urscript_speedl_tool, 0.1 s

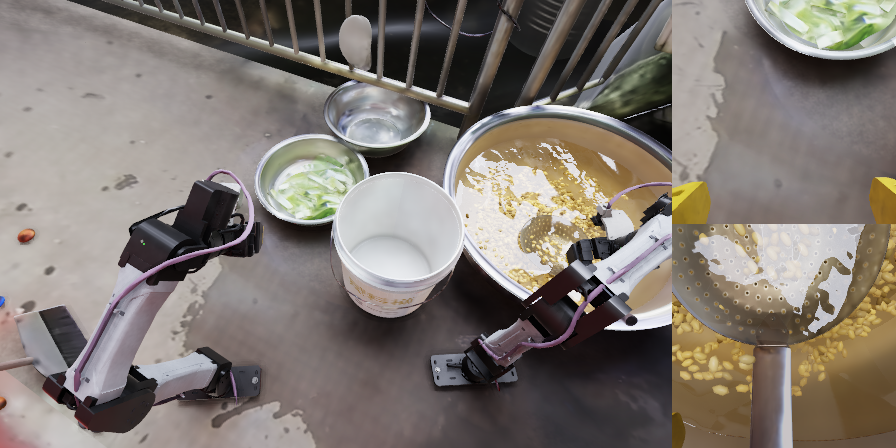R 562 751 350, 3 98 22, 100 -4 2, 94. L -221 637 371, 4 80 60, 100 1 -9, 70. Camera 896, -2 85 52, 100 3 0

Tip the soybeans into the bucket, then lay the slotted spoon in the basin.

speedl(in_tool([0.000, 0.000, 0.000, 0.00, 0.00, 0.00]), a=5) # right
rq_move(0) # right
speedl(in_tool([-0.020, -0.021, -0.011, 0.04, 0.02, 0.02]), a=5) # left
rq_move(63) # left
